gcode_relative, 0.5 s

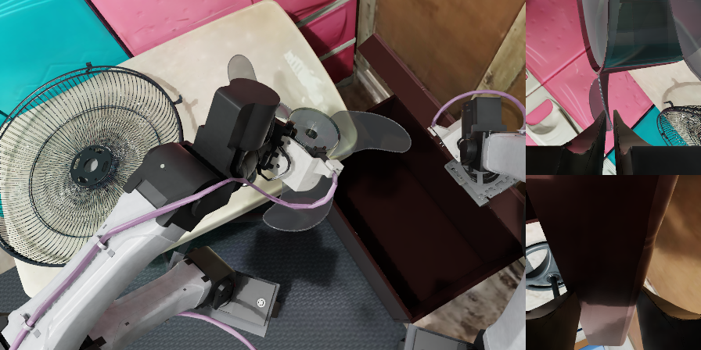R 345 -241 659, 25 -31 -92, 67 -63 40, 49. L 273 201 952, 75 1 -66, -63 29 -72, 6. Camera -1 2 1473, 30 26 -92, 30 -94 -17

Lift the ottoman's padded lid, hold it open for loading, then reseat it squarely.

T1 G91 G1 X0.0 Y0.3 Z-0.1 A0.0 B0.0 C0.0 S42.5
T2 G91 G1 X-17.5 Y-46.9 Z-33.7 A0.8 B6.2 C-9.4 S0.0
